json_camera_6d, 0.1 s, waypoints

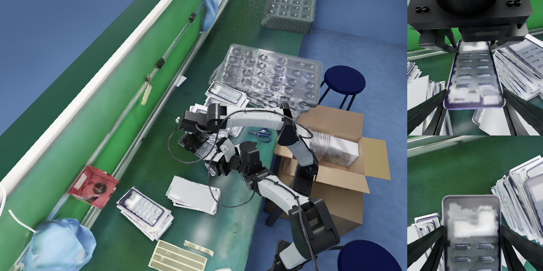R -45 23 1054, -34 29 90, 59 -67 44, 75. L 40 78 1026, -74 -23 63, 60 -65 46, 76. Camera 1075, 0 -56 -83
{"right": {"position": [-0.045, 0.023, 1.054], "rotation": [-0.729, -0.682, -0.060, 0.593, -0.673, 0.441], "gripper": 0.075}, "left": {"position": [0.040, 0.078, 1.026], "rotation": [-0.309, -0.720, -0.621, 0.599, -0.655, 0.462], "gripper": 0.076}}

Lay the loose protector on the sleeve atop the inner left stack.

{"right": {"position": [-0.045, 0.023, 1.054], "rotation": [-0.727, -0.684, -0.062, 0.591, -0.670, 0.449], "gripper": 0.073}, "left": {"position": [0.040, 0.078, 1.026], "rotation": [-0.309, -0.717, -0.625, 0.595, -0.658, 0.462], "gripper": 0.070}}
